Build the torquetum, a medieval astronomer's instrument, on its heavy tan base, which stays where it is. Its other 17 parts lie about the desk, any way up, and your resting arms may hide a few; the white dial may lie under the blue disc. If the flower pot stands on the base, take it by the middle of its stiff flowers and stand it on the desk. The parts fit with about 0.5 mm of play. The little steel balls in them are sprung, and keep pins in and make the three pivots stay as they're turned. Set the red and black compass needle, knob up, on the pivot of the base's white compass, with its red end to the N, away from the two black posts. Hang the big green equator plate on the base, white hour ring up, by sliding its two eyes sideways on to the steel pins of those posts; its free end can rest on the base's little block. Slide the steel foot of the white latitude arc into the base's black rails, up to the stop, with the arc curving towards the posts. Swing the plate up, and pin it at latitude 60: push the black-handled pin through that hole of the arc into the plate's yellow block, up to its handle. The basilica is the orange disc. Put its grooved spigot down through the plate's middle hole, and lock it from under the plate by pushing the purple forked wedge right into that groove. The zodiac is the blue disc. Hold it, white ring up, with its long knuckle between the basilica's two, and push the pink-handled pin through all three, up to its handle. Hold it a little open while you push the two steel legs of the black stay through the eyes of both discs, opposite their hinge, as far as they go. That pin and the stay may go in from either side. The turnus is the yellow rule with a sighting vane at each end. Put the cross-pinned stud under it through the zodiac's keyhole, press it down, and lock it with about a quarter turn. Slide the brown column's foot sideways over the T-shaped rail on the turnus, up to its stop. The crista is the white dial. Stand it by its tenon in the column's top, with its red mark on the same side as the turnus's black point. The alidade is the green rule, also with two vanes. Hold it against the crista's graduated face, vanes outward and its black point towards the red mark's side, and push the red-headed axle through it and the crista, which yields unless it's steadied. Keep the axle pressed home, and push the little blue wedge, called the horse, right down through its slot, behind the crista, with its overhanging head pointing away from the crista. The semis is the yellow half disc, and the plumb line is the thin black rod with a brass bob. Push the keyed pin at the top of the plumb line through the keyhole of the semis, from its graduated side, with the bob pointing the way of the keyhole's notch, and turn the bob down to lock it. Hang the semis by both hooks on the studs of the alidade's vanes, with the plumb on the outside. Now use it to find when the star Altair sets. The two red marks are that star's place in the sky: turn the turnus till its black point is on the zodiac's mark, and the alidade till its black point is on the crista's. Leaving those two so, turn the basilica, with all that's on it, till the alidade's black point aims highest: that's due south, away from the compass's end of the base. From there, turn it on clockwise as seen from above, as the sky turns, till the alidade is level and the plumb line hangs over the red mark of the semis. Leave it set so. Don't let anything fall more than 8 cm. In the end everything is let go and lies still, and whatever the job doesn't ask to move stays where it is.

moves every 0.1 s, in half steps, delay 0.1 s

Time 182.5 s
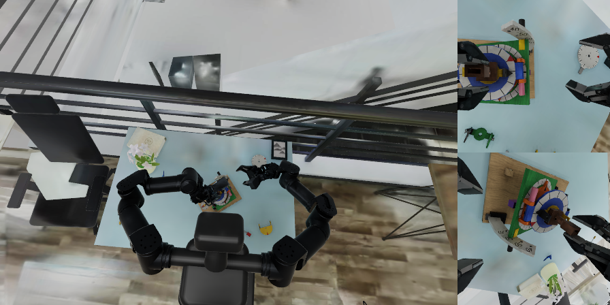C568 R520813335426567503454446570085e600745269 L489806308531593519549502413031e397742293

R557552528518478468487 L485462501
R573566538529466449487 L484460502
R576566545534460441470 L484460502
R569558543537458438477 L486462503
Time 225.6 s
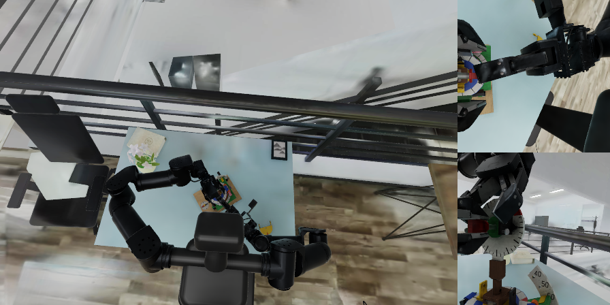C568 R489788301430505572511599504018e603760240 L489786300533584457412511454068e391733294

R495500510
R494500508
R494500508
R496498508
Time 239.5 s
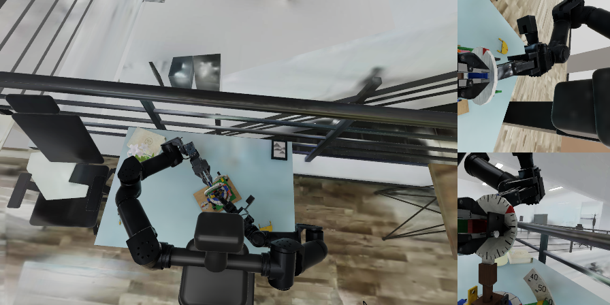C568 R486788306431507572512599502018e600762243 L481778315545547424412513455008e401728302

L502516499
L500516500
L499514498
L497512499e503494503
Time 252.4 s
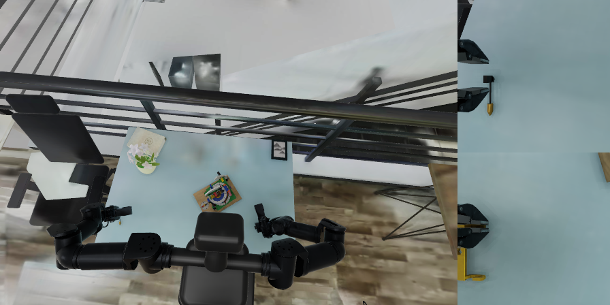C568 R553857269498599510597500524004e613745243 L337845287492599514515515402034e360716242

L489534493500502489500
L489538493
L496532495
L496524495
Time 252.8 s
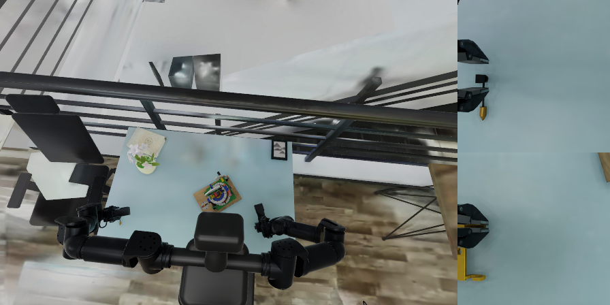C568 R553857269498599510597500524004e613745243 L336850287499599515516515402034e361720248

L495512493499500503465
L497506492498500501465
L498502494498500501476
L498500494498500501487
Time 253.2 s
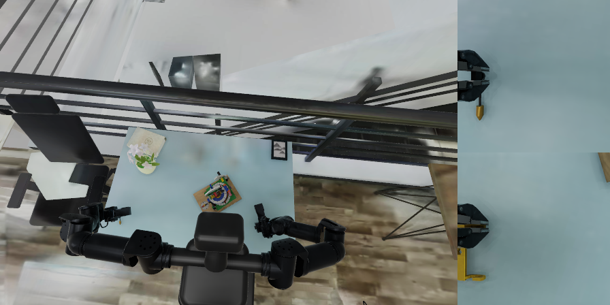C568 R553857269498599510597500524004e613745243 L335853287498599514516515402013e362722251

L498500494498500501487
L500500494500500500487
L499500496
L499500496
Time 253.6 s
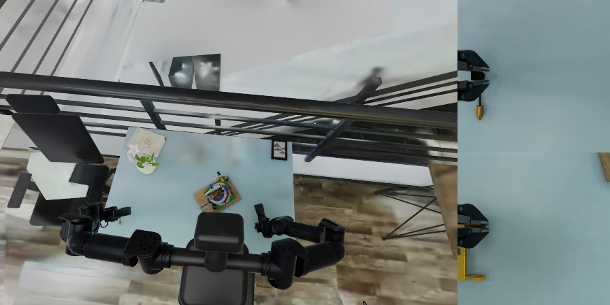C568 R553857269498599510597500524004e613745243 L335853287498599514516514402013e362722251

L496500495
L496500495
L498500494
L498500494
L496500495
L496500495
L496500495
L497500497
L496502495
L496500495
L499500496
L499500496
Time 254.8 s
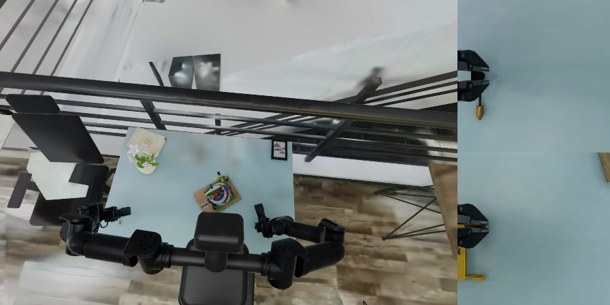C568 R553857269498599510597500524004e613745243 L335853287498599514516515402013e362722250

R500486500 L499488496
R500472500 L499474496
R502448506503492497496 L517462505499496490490
R505432513508484493496 L539462509497494480490
R470422511522468515496 L579466518497492467490
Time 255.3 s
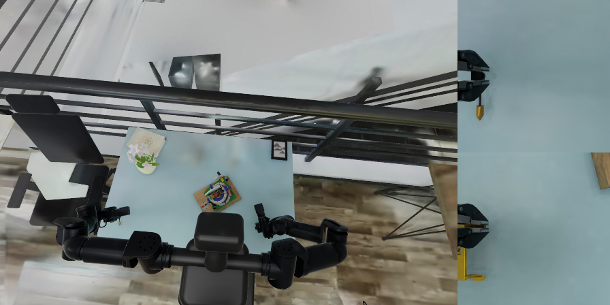C568 R553850269499599511596498528004e615741242 L338848286503599512517511402013e361719247

R437420501532456537496 L607468519494490460490
R422428479531456551496 L621466518493492458490
R414438473527458558496 L621462516494494460490
R411446470522460562496 L620458514494496460490
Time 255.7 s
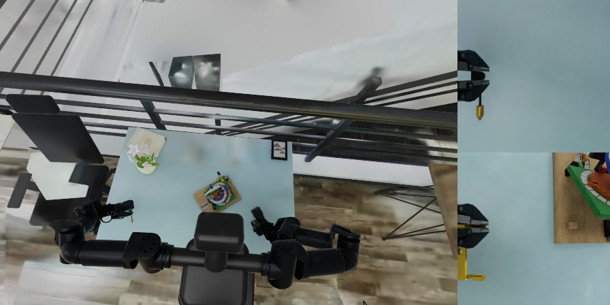C568 R539835271465589528581514557004e620732236 L360842289529595507525500403013e361717244

R407448472520462563496 L620452514494496460490
R405448477518464563496 L617446511495498462490
R397446480517464564496 L614442510495500462490
R394442489517466560496 L612436509495502462490
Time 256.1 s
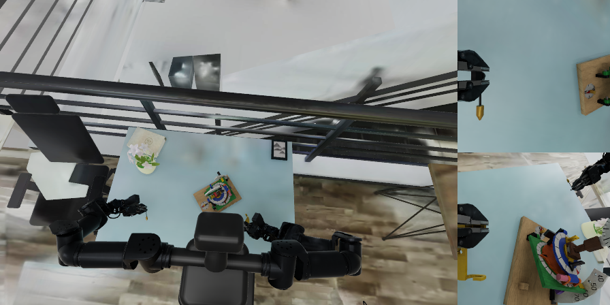C568 R518822267421557524549534580004e620733233 L385832291555583504526487404013e360716243

R392438494516470558496e464580517 L609432508494502464490
R391430503514476552496e457582517 L606426505495502463490
R390428507511480549496 L605422503495504462490
R394420512511484543496 L600420500495504462490e499490504
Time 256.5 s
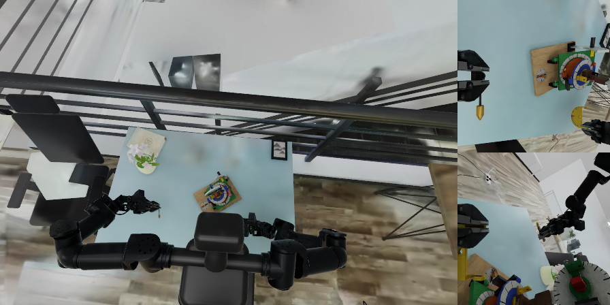C568 R496809266402519509516537591004e613747237 L407818292576565499519476405013e360715242

R399418521509490537496 L597416499495506463490e500490506
R404410528506496530496 L593418488494508464490
R406408534506500523496 L594414490495508462490
R417406534504506518496 L591410488497508461490
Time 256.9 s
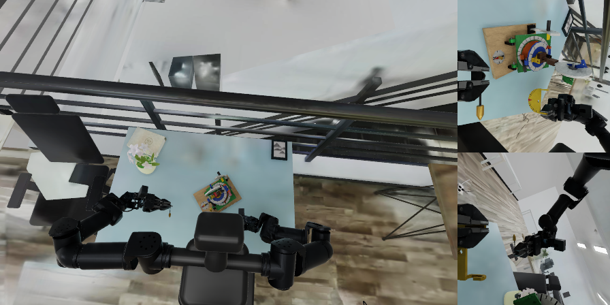C568 R476793270400496504502534594004e603758244 L427800292590543493508468406013e360714243

R425410535502508512496e466528517 L591408488497508463490
R444428528498508507496e474520511 L581420488497508467490
R460438525498510505496 L573430489498508471490
R472456516498508501496 L556454491499506479490
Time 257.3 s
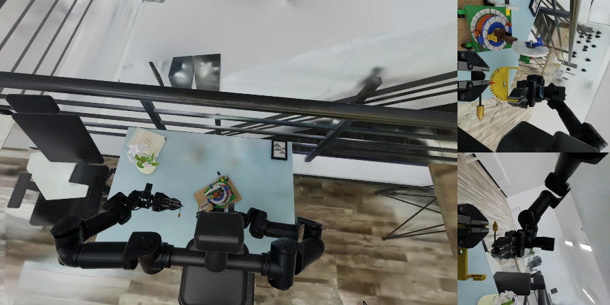C568 R463778277401490509505534594004e597763248 L444783290597519488495465406013e360715244

R476458515498506501496 L543470491500504487490
R481466513498506501496 L532488495500502494490
R483468512498506501496 L528498494
R490482508 L516502496
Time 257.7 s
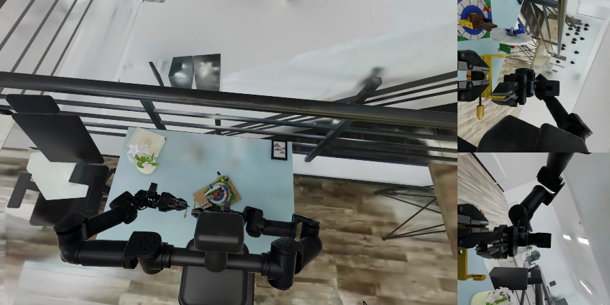C568 R459772280402490514510536593004e595764250 L452778288598510485490466407013e361716246

R496488501 L505502496
L499504498
L499504498
hold
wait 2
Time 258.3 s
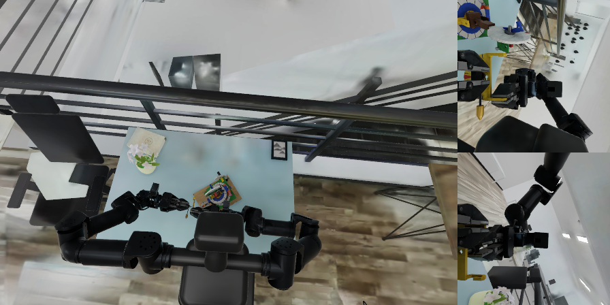C568 R458770280402490515511536593004e594764251 L454778288598510485489466407013e361716247

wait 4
L502498499502498499490
L501496497
L501498496
hold
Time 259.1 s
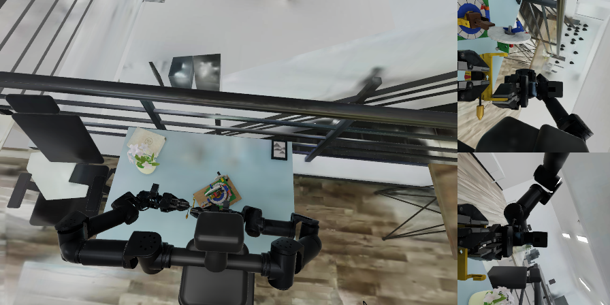C568 R458770280402490515511536593004e594764251 L454778288598510486490466406013e361716247

L502500499
L504498501
L506498498
L508500497
L508500497
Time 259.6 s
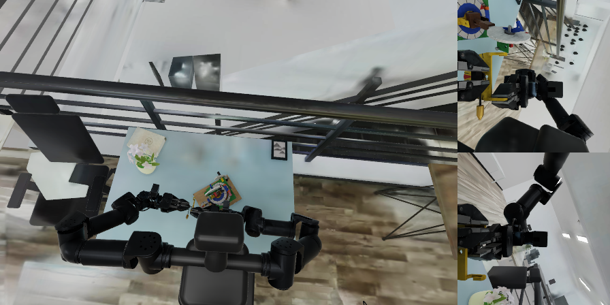C568 R458770280402490515511536593004e594764251 L454778288599510486491466406013e361716247

L509500497
L508500497
L508500497
L508500497
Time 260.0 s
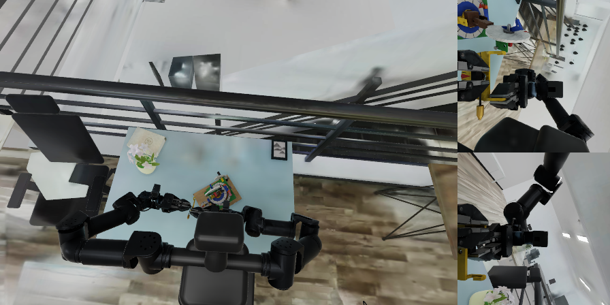C568 R458770280402490516511536593004e594764251 L456778287599510486490466406013e361717247

L508500499
L506500498
hold
hold
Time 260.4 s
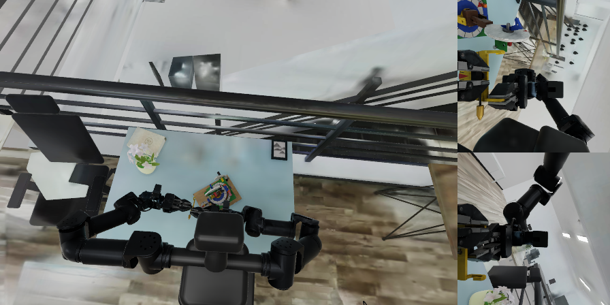C568 R458770280402490516511536593004e594764251 L457778287599510486490466406013e361717248

hold
L504500499499500498490
L504500501
hold
hold
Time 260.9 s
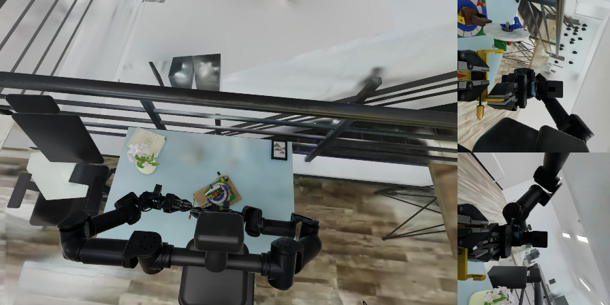C568 R458770280402490515511536593004e594764251 L457778287599509486490466406013e361717248

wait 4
L500500500504500501490
L500500500508500499490
L500500500518500498490
L499500498526502495490
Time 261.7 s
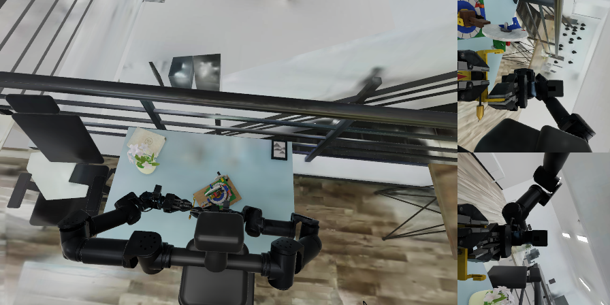C568 R458770280402490516511536593004e594764251 L457778287599510487490471405013e361718249

L499500498536504494490
L499500498542504493490
L500502500544504493490
L500502500546506492490
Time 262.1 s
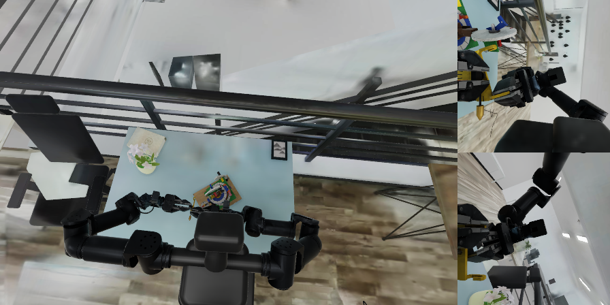C568 R458770280402490516511536593004e594764251 L457778287599509487487498401013e362720251

L500502500546506492490
L500500500547504494490
L500500500547504494490
L500500500544506493490
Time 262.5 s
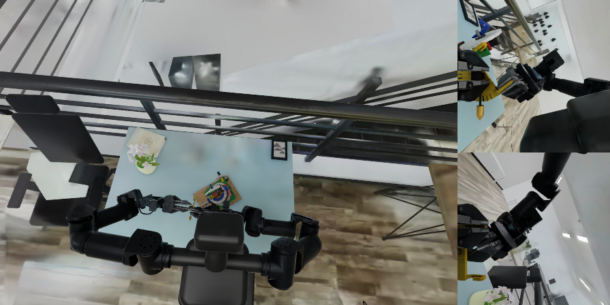C568 R458770280402490515511536593004e594764251 L457778287599508487485528405013e363723255

L500500500538506493490
L501500502532504495490
L501500502523502498490
L501500502515502499490
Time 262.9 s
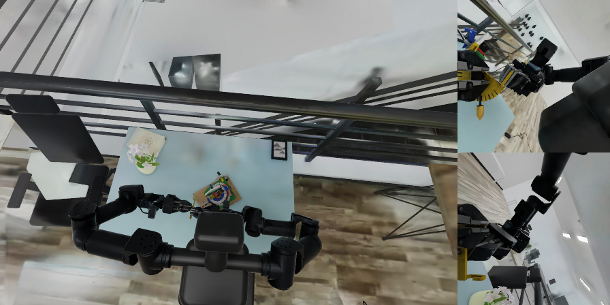C568 R458770280402490515511536593004e594764251 L457778287599508486484555418013e364724258

L500498500506502500514
L500498500502502499510
L500500500500500500508
hold
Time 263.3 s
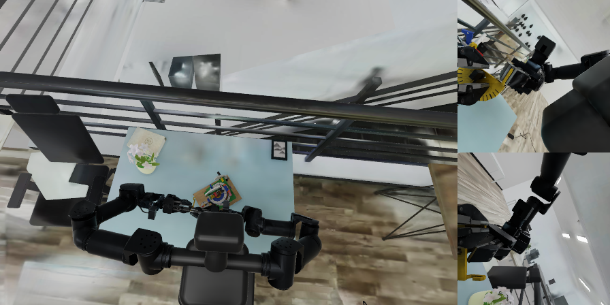C568 R458770280402490515511536593004e594764251 L458778286599508485483558420021e365724258

hold
hold
hold
hold
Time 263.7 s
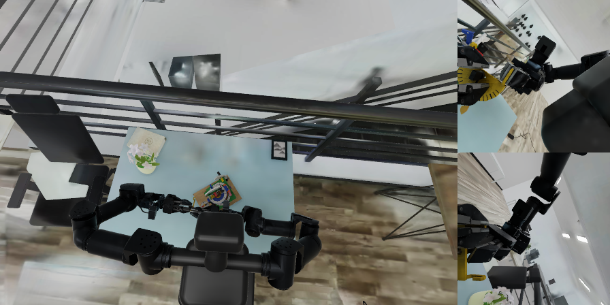C568 R458770280402490515511536593004e594764251 L458778287599508485484558420021e365724258

hold
hold
hold
hold
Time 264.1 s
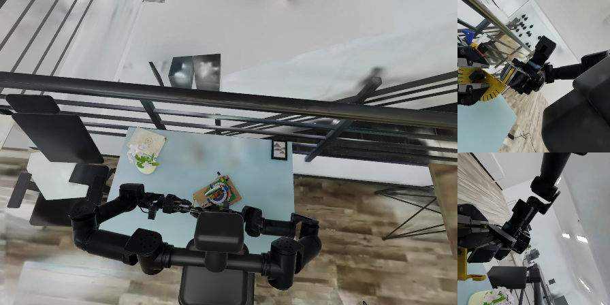C568 R458770280402490515511536593004e594764251 L457778287599508485484558420021e364724258

hold
hold
hold
hold
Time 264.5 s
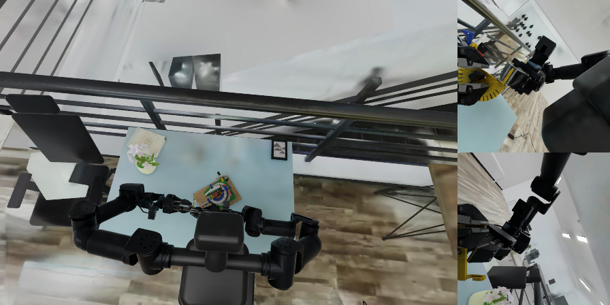C568 R458770280402490515511536593004e594764251 L457778287599508485484558420021e364724258

L486498503
L472498506
R507518495501502504496 L462498507
R511534490501502510496 L462498507
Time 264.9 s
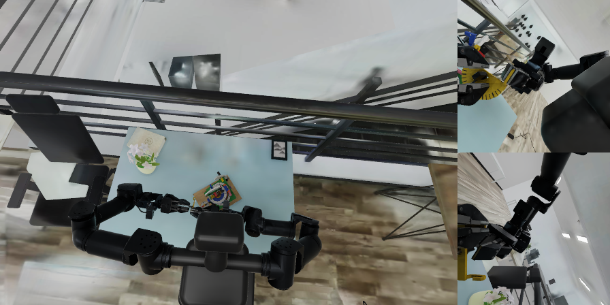C568 R458770280402489516511535593004e594765250 L454778287599508485484558420021e364724258

R517558477499502515496 L479500512497502499500
R520566472500502517496 L496500512493506498500
R531580461508498523496 L549500512477520495500
R539584454517496530496 L591502512463530492500
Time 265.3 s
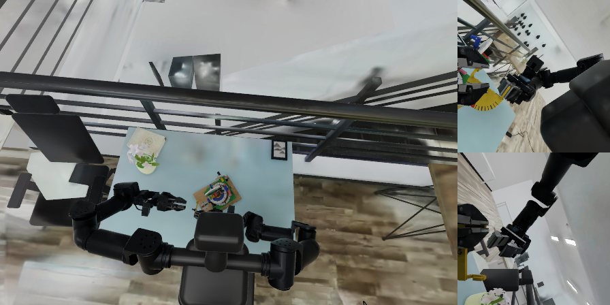C568 R462779276404476515507533594004e591769244 L452777289598506482482554418021e366726261

R554576444535482532496 L599500498461536491496
R567558438551470530496 L581498490463534492500
R574528458562466518496e464514519 L554498489475526494500e538532542
R573504472567462508496e496494537 L535500490484520497500e526524525
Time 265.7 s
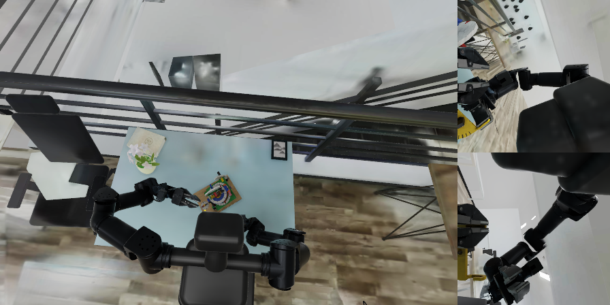C568 R475791264412455488485503599004e582775240 L468776290592493461465534413019e375734274

R575476496566458495496 L516498496493508498500
R575468509565458485496 L508498497
R575452524563454473496
R566446536557452465496
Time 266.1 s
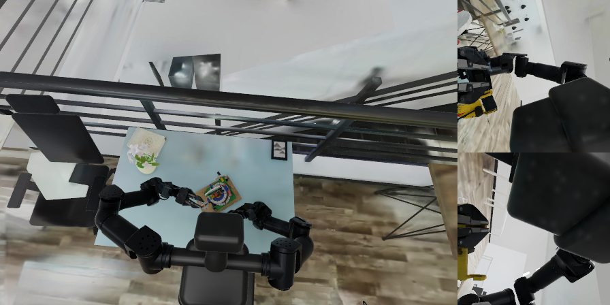C568 R490788260421475444454464581004e588768252 L472776289589490456461530413018e377737277

R545434550548452455496
R525432557537452449496
R500434553523460451496
R481444547512470457496
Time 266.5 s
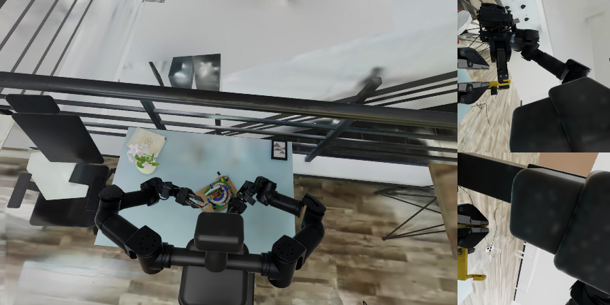C568 R498778269444516419419468549004e595751269 L472776289589490456461530413018e377737277

R475462530504478469496e461464563
R478474521503486478496
R486488509500494489496
R493494505
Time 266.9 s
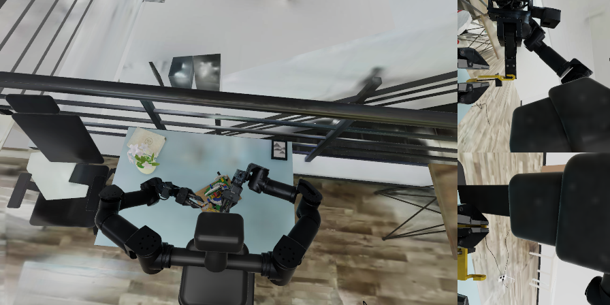C568 R495772274460528413409485537004e590744281 L472776289589490456461530413018e377737277

hold
hold
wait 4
L516500492
L533498486497500499500
